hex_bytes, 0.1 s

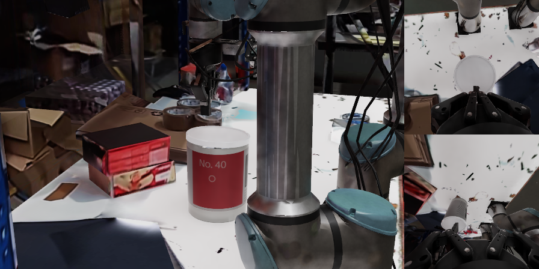R 184 373 1540, -9 76 -64, 99 0 -15, 87. L 9 414 1371, 0 100 0, -38 0 -93, 1. Camera 670, 0 33 94, 100 0 0

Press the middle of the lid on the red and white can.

800800800800800800000855802849800800800FFF
